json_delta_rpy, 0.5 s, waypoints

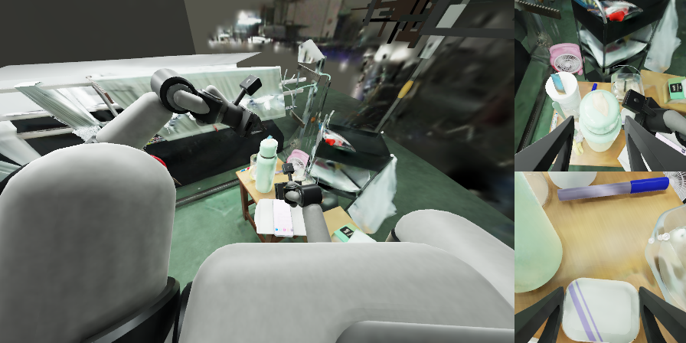R 471 -78 33, 67 10 -73, 16 -99 0, 63. L 487 45 329, 45 -70 -56, -84 -54 0, 44. Base. Camera 63 57 556, 70 -2 -71, -1 -100 2

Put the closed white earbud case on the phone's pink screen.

{"right": {"position": {"x": 3.7, "y": 0.0, "z": 28.0}, "rotation": {"roll": 0.0, "pitch": -1.0, "yaw": -0.1}, "grip": 0.65}, "left": {"position": {"x": 0.0, "y": -0.1, "z": 0.2}, "rotation": {"roll": 0.0, "pitch": -0.1, "yaw": 0.0}, "grip": 0.50}}
